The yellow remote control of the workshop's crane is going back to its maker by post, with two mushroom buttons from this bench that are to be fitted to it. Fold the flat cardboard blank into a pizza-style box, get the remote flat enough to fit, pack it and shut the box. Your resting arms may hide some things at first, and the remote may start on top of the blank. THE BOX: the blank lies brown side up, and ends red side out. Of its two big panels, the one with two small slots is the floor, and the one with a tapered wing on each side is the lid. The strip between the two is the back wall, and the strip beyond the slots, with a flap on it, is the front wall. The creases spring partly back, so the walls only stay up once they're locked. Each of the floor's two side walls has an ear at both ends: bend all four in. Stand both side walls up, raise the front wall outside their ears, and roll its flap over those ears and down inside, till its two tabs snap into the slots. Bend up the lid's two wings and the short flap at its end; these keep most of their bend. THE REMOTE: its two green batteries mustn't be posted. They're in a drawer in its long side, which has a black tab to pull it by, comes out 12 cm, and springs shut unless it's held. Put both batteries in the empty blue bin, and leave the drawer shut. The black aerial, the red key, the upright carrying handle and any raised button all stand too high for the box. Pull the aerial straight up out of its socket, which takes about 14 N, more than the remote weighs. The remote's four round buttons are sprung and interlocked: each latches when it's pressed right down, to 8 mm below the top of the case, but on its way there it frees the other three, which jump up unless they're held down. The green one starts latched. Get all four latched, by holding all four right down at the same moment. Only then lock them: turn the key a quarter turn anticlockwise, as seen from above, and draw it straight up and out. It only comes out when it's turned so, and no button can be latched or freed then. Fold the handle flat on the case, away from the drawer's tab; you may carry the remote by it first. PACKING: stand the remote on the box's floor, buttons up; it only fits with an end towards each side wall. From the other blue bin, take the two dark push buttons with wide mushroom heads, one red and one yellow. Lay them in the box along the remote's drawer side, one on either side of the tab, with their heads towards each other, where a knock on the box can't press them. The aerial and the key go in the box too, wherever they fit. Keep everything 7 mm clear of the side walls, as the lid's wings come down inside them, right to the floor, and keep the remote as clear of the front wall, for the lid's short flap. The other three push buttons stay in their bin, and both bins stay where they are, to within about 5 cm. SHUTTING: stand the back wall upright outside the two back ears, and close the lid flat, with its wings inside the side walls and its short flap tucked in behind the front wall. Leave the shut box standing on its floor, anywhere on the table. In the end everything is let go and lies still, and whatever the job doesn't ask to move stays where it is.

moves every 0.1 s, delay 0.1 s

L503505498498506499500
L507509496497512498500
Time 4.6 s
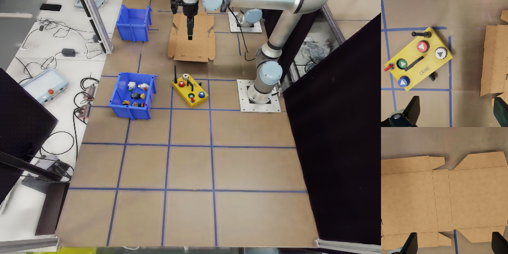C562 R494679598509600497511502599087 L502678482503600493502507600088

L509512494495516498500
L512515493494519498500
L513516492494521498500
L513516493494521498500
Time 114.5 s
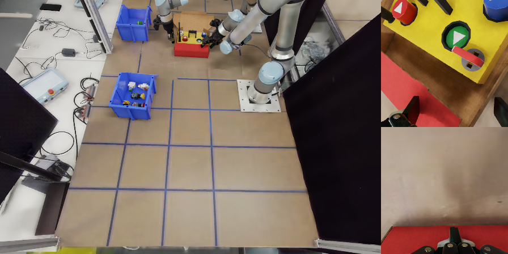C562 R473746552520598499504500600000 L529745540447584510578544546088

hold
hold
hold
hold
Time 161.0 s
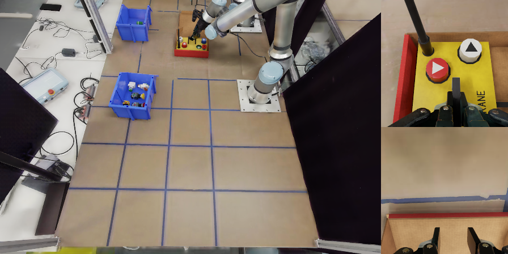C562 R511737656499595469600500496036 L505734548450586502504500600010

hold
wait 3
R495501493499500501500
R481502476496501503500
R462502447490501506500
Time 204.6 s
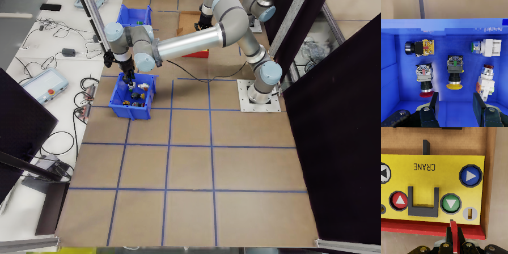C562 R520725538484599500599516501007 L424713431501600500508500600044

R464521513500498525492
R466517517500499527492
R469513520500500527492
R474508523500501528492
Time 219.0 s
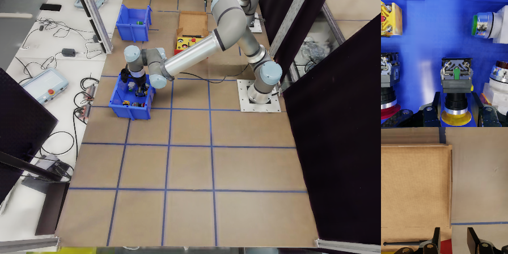C562 R538727632498586450600500497035 L433748438500600500503500600040

L501502500500500500461
L501500500500500500461
L501500500500500500461
hold
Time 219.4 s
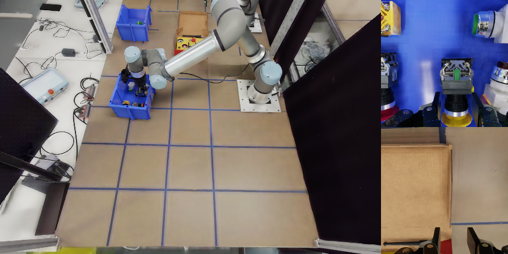C562 R538727632498586450600500497035 L433749438500600500503500600035

L500499500500500500471
L500498500500500500471
L500498500500500500471
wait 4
L500475500
L500451500
L499435500
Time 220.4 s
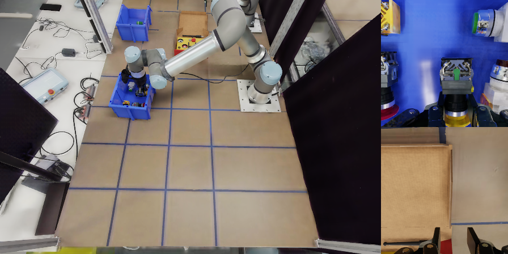C562 R538727632498586450600500497035 L433748438500600500503500600029

L498426500
L499425500
L499426500
L500444500
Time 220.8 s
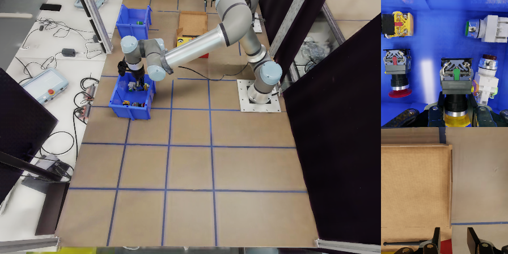C562 R538727632498586450600500497035 L433732438501600500503500600029

L500460500
L500476500
L499486500
L499492500
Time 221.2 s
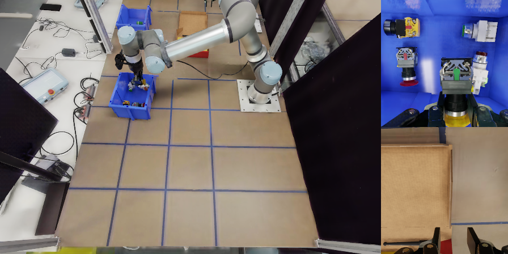C562 R538727632498586450600500497035 L433722438501600500503500600029

L499494500
L499496500
L500497500
hold
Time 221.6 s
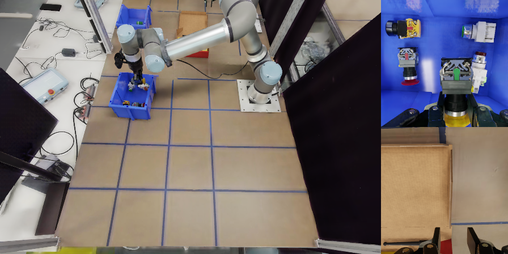C562 R538727632498586450600500497035 L433720438500600500503500600029

hold
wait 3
L500503511
L502505540
L506509584
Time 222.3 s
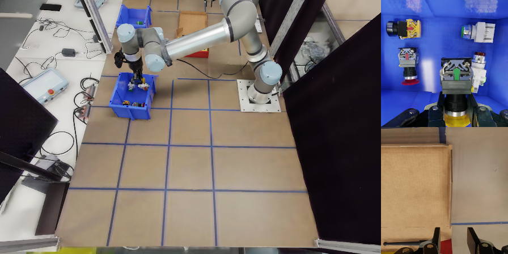C562 R538727632498586450600500497035 L433720439500600500503500600029

L516514635
L515512619
L530515654
L526511617
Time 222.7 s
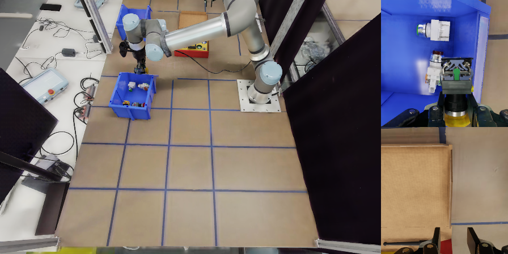C562 R538727632498586450600500497035 L435723467500600500503500600029

L545514652
L538511617
L562515651
L551512616
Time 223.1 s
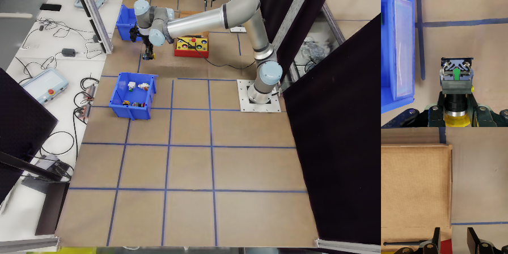C562 R538727632498586450600500497035 L443725496500600500503500600029

L577515645
L562511610
L587514631
L569511598
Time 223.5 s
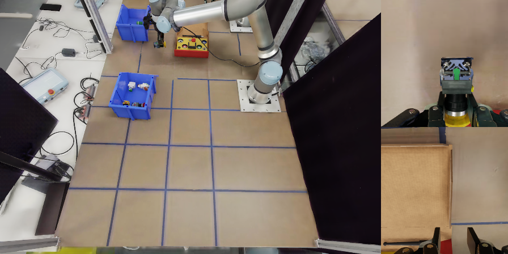C562 R538727632498586450600500497035 L458729528500600500503500600029

L590513612
L570510583
L583511589
L585510583
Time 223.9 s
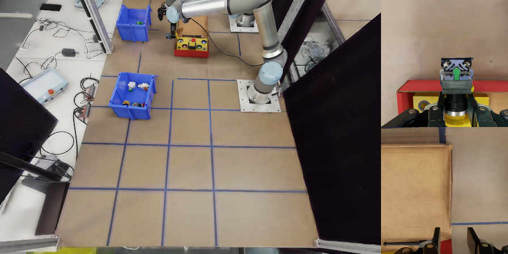C562 R538727632498586450600500497035 L479732555500600500503500600029

L575509570
L556506550
L535504530
L519502515
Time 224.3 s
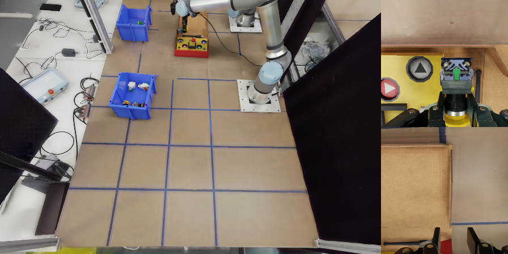C562 R538727632498586450600500497035 L495734571500600500503500600029

L509501507
L503501502
hold
L497500498
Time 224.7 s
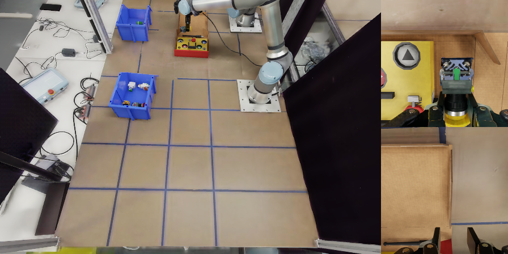C562 R538727632498586450600500497035 L498734574500600500503500600029

L496500497
L496500497
L497500497
L498500498
L499500499
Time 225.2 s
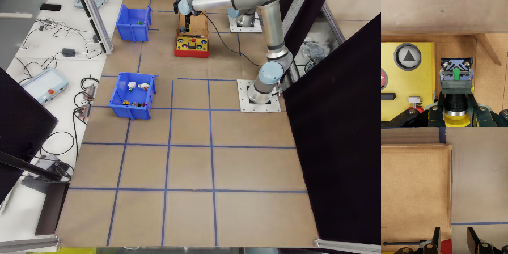C562 R538727632498586450600500497035 L498734573500600500503500600029

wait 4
L501506501
L501512501
L501517501
L501523501
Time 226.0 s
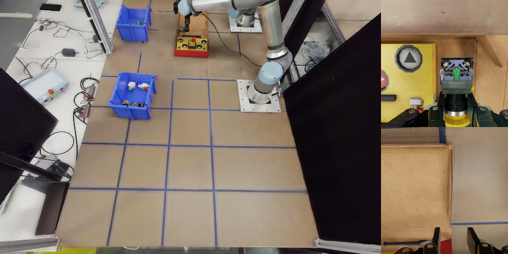C562 R538727632498586450600500497035 L497735573500600500503500600029

L501525501
L501526501
L501527500
L501527500
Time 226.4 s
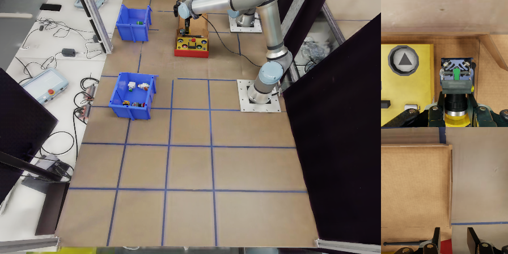C562 R538727632498586450600500497035 L497741573500600500503500600029

L501525500
L501523500
L501522500
L501521500
